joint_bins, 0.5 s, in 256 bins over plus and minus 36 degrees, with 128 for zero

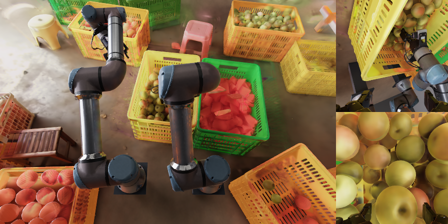R joints 100 -50 111 -146 -101 20, 521 -29 178, -4 -20 -98, 16 96 -21, 81. L joints 97 -25 15 -24 -118 -167, 627 286 498, -67 -55 -49, 36 -82 44, 87. Camera -187 24 1305, 51 -1 -86, 0 -100 2

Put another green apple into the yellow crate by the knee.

127 130 128 125 128 127 119 128 128 128 128 128 128 255
